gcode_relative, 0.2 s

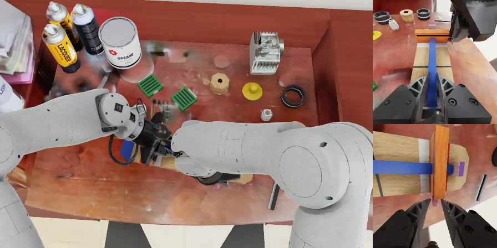R 315 -84 42, -5 -25 -97, -14 -96 26, 29. L 397 32 44, -10 -65 -75, -99 15 0, 18. Camera 103 -12 972, 38 2 -93, 6 -100 0

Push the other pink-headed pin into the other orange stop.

T1 G91 G1 X1.5 Y2.8 Z11.9 A0.0 B0.1 C-0.1 S34.2
T2 G91 G1 X0.0 Y0.0 Z0.0 A0.0 B0.0 C0.0 S0.0
